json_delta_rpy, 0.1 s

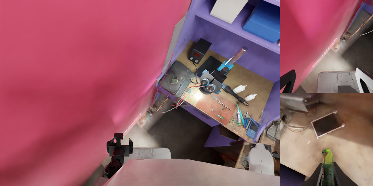R 147 -745 32, -5 -71 -70, -96 22 -15, 16. L 214 162 161, 65 0 -76, 0 -100 0, 89. Base. Camera 162 60 992, 38 0 -92, 1 -100 0

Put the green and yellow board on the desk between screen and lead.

{"right": {"position": {"x": -2.0, "y": -2.3, "z": -0.9}, "rotation": {"roll": 0.2, "pitch": 0.3, "yaw": -0.7}, "grip": 0.14}}
